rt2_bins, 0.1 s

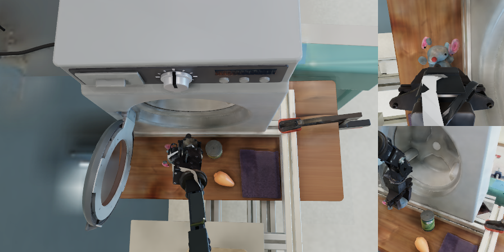R 267 90 117, 10 17 -98, 99 -5 9, 31. Camera 168 -4 927, 21 11 -97, 4 -99 -10

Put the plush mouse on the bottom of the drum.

0 132 127 132 129 123 115 189
